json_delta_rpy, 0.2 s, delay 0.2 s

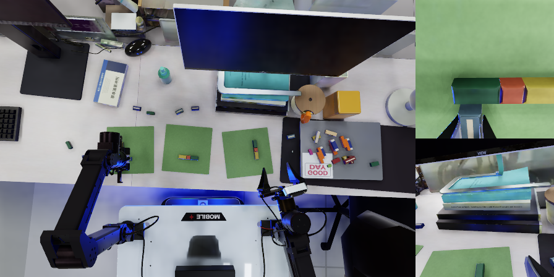R 242 -256 154, 98 20 -8, 18 -97 -16, 88. L 282 301 20, 1 -1 -100, 100 0 1, 14. Camera 273 4 958, 9 -3 -100, -1 -100 3

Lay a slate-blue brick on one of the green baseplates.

{"left": {"position": {"x": 0.1, "y": -0.5, "z": -0.8}, "grip": 0.00}}
